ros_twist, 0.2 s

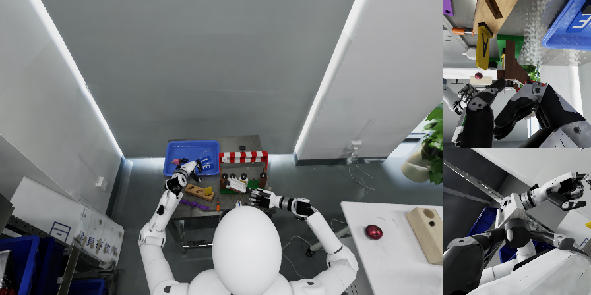R 422 -65 203, 15 90 40, 54 27 -80, 28, tips -5 111 212, -5 156 204, -15 117 145, -33 120 143, -51 125 142. L 547 154 138, 11 -82 -57, 99 13 0, 30, tips 86 99 177, 88 159 182, 74 120 126, 90 121 117, 107 125 111. Camera -59 52 1117, 62 -1 -78, -1 -100 0

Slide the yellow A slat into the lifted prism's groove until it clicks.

right_twist: {linear: {x: 0.000, y: 0.000, z: 0.000}, angular: {x: 0.00, y: 0.00, z: 0.00}}
right_gripper: {position: 0.000}
right_thumb: {thumb_x: 0.000, thumb_y: 0.000, thumb_z: 0.000}
right_index: {index_x: 0.000, index_y: 0.000, index_z: 0.000}
right_middle: {middle_x: 0.000, middle_y: 0.000, middle_z: 0.000}
right_ring: {ring_x: 0.000, ring_y: 0.000, ring_z: 0.000}
right_little: {little_x: 0.000, little_y: 0.000, little_z: 0.000}
left_twist: {linear: {x: -0.148, y: -0.046, z: 0.017}, angular: {x: -0.57, y: -0.05, z: 0.14}}
left_gripper: {position: 0.028}
left_thumb: {thumb_x: 0.000, thumb_y: 0.000, thumb_z: 0.000}
left_index: {index_x: 0.000, index_y: 0.000, index_z: 0.000}
left_middle: {middle_x: 0.000, middle_y: 0.000, middle_z: 0.000}
left_ring: {ring_x: 0.000, ring_y: 0.000, ring_z: 0.000}
left_little: {little_x: 0.000, little_y: 0.000, little_z: 0.000}
